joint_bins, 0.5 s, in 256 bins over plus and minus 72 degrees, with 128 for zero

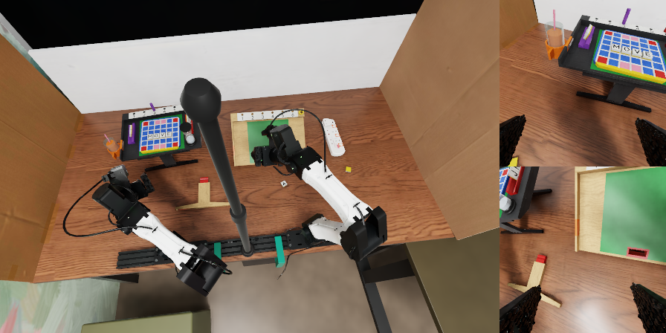R joints 26 63 57 -39 -6 22, 280 -91 230, 58 39 -72, 23 -92 -32, 79. L joints 50 40 34 -26 31 14, 229 388 224, 86 23 -46, 29 -96 5, 94. Camera -194 -10 1011, 48 -3 -88, -10 -99 -2

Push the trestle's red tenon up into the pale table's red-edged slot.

156 188 182 97 131 158 210 128 127 128 128 128 128 254
